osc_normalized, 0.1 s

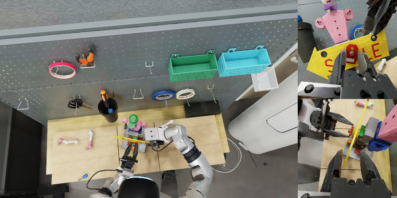R 266 5 235, -14 70 -70, 98 18 -2, 31. L 245 63 208, 89 -28 36, -10 -89 -45, 24. Camera 75 -10 1257, 36 2 -93, 8 -100 1

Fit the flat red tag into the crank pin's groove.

[0.000, 0.000, 0.000, 0.000, 0.000, 0.000, 0.28, 0.000, 0.003, -0.005, 0.000, 0.000, 0.000, 0.57]
